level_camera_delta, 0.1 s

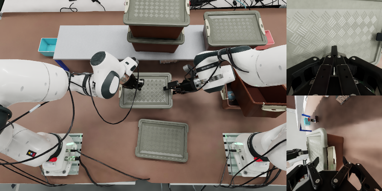R 121 939 347, -76 65 0, 65 76 -2, 88. L -43 880 343, 41 91 0, 91 -41 -2, 1. Camera 1036, -2 95 32, 100 3 0

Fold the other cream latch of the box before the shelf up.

R481492499501500501501 L502506504498499501499
